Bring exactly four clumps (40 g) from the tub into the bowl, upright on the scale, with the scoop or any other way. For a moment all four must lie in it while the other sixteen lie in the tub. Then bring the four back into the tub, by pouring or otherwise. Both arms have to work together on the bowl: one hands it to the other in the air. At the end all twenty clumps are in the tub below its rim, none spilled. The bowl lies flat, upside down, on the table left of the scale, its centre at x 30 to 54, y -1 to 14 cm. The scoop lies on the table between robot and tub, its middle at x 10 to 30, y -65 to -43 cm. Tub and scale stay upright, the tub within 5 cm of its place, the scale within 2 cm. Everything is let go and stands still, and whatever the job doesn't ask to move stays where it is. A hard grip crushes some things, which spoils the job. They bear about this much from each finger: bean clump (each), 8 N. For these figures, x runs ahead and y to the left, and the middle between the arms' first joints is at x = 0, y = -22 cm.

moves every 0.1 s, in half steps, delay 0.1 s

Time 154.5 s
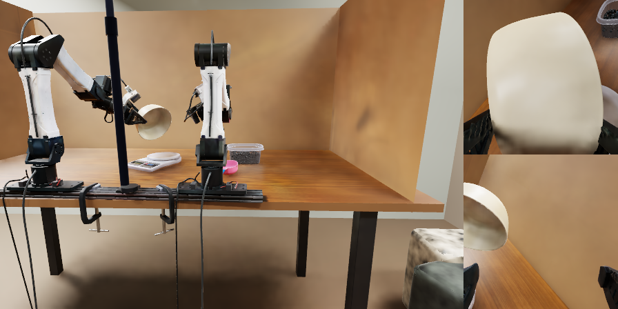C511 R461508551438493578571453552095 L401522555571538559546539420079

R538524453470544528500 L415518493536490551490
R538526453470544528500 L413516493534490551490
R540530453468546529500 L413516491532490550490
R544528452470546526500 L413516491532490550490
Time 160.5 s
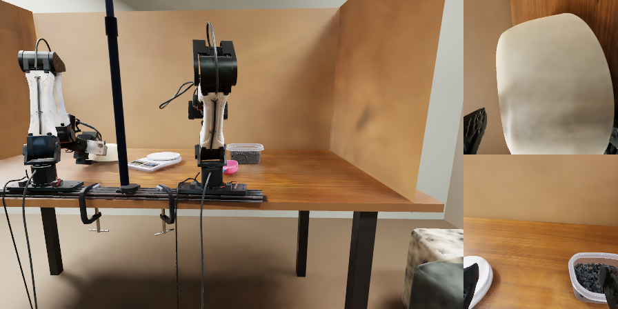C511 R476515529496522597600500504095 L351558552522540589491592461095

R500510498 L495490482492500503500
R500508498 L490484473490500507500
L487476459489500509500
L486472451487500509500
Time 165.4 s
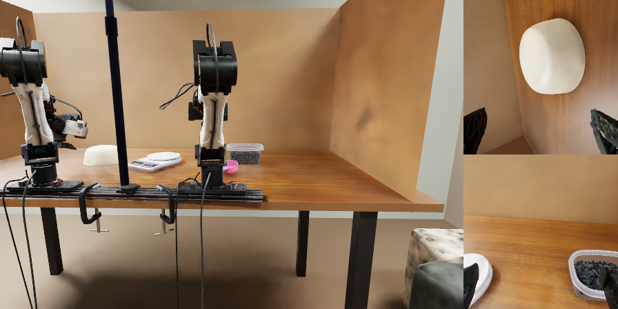C511 R476517528496523597600500504095 L345539527520553582488585449095

done
